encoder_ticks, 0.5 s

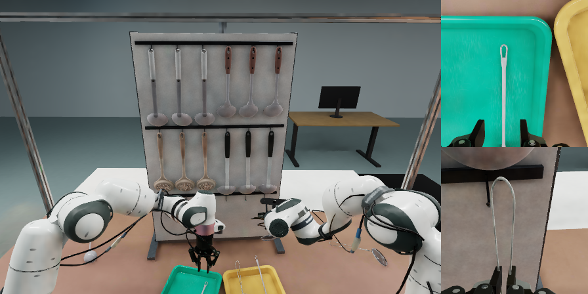R joints 18 10 12 -123 -104 146 124, 633 -240 261, 87 -9 -49, -10 -99 2, 11. L joints -24 27 -24 -103 3 117 -37, 393 81 147, -25 3 -97, -21 -98 3, 38. Camera -394 -2 1057, 92 1 -38, 2 -100 0
2256,2167,2183,647,859,3713,3464,11,1771,2357,1774,874,2080,3381,1632,38

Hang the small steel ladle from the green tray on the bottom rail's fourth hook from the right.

2252,2195,2181,674,837,3744,3471,0,1763,2389,1780,886,2090,3367,1628,38
